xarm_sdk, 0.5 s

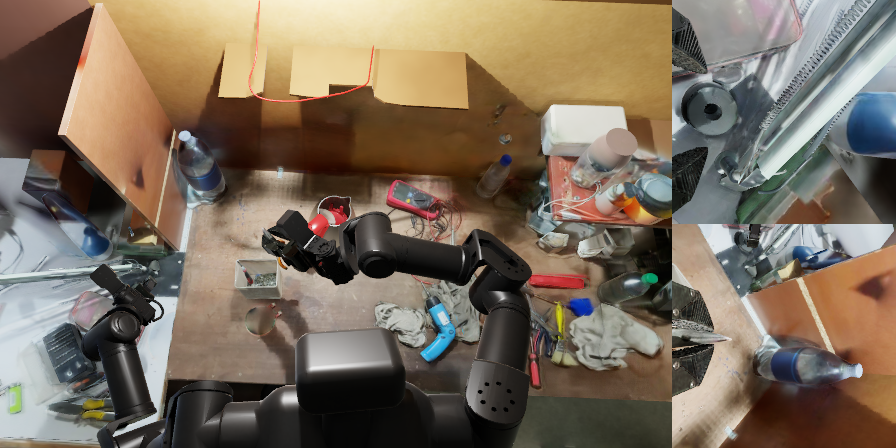R 430 155 337, 48 62 -62, 76 -65 -5, 13. L 366 568 63, 35 35 -87, 71 -70 0, 68. Camera 39 19 1462, 34 -2 -94, -4 -100 1
right.set_servo_cartesian([429.6, 155.4, 337.2, -175.0, -51.2, 45.7])
right.set_gripper_position(115)
left.set_servo_cartesian([366.0, 568.4, 63.3, 179.8, -29.9, 45.5])
left.set_gripper_position(611)

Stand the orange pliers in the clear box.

right.set_servo_cartesian([408.6, 213.4, 340.1, -176.4, -64.6, 46.8])
right.set_gripper_position(0)
left.set_servo_cartesian([366.0, 568.2, 63.2, 179.8, -29.9, 45.5])
